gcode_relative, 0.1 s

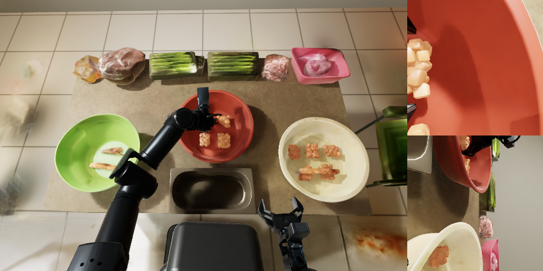R 253 -230 122, 95 12 -28, 12 -99 -2, 107. L 578 51 19, 35 3 -94, 9 -100 0, 78. Camera 147 7 947, 37 4 -93, 6 -100 -2

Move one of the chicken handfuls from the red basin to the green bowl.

T2 G91 G1 X0.1 Y0.7 Z-0.6 A0.1 B0.1 C0.1 S65.0
